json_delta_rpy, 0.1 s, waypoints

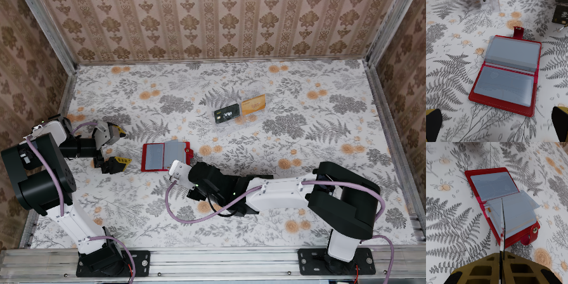R 231 97 93, 59 58 -56, 81 -43 41, 1. L 322 298 91, 28 -80 -53, -95 -31 -2, 93. Camera -162 -1 947, 50 3 -86, 0 -100 -3

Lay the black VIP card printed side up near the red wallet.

{"right": {"position": {"x": 3.8, "y": -0.8, "z": -10.6}, "rotation": {"roll": -20.7, "pitch": -14.2, "yaw": -3.4}, "grip": 0.00}, "left": {"position": {"x": -1.7, "y": 3.7, "z": -8.0}, "rotation": {"roll": 0.9, "pitch": 2.1, "yaw": 0.1}, "grip": 1.00}}
